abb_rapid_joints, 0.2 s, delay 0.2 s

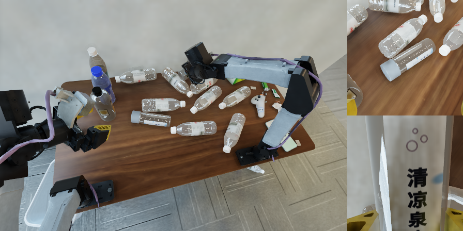R joints 37 108 79 -24 25 89, 425 -132 137, 69 -2 -72, -63 -49 -60, 42. L joints 1 40 53 -64 46 37, 165 249 269, 46 -71 -53, -82 -57 6, 79. Camera -69 145 687, 43 -23 -87, -24 -96 13
T_ROB_R: MoveAbsJ [36.9,108.0,79.0,-24.0,25.4,89.4], vmax, fine, tool0;
T_ROB_R: g_MoveTo 42.1;
T_ROB_L: MoveAbsJ [1.1,39.7,53.0,-63.6,46.4,37.0], vmax, fine, tool0;
T_ROB_L: g_MoveTo 78.7;

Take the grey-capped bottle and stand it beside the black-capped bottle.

T_ROB_R: MoveAbsJ [44.9,102.3,68.0,-2.0,27.3,73.0], vmax, fine, tool0;
T_ROB_R: g_MoveTo 35.9;
T_ROB_L: g_MoveTo 79.2;
